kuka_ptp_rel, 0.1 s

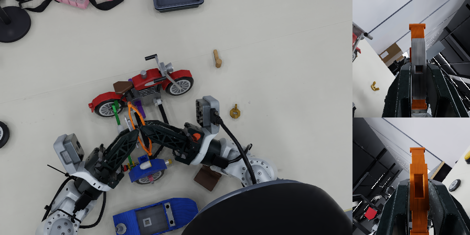R joints -8 -1 13 -4 59 28 37, 264 50 140, 49 79 37, 62 -1 -79, 18. L joints -10 47 -26 1 -95 12 -53, 262 73 138, 47 -80 37, -61 1 79, 14. Camera 76 54 684, 33 -10 -94, -28 -96 0

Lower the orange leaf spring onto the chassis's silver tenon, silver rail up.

R: PTP_REL {A1 0.07, A2 0.04, A3 -0.03, A4 -0.09, A5 -0.03, A6 0.04, A7 0.02}
R: GRIP(32.8)
L: GRIP(2.9)
